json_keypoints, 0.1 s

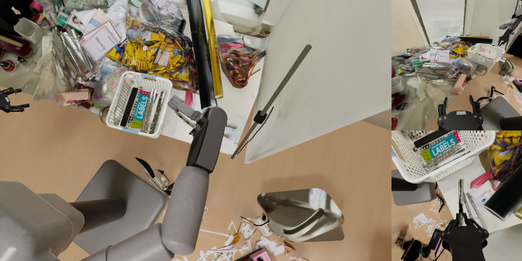R 555 -214 106, 4 22 -97, 99 -11 2, 14. L 266 424 150, 75 -33 -57, -39 -92 1, 70. Camera 358 -348 1064, 19 13 -97, 55 -83 -1
{"right": {"points": [550.2, -240.0, 223.2, 538.1, -211.7, 106.0, 572.0, -215.4, 106.6]}, "left": {"points": [175.2, 462.8, 218.1, 247.9, 382.0, 150.1, 283.3, 465.2, 149.2]}}

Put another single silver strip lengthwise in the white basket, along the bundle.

{"right": {"points": [540.8, -220.2, 252.9, 541.5, -186.6, 137.3, 560.8, -191.8, 137.6]}}
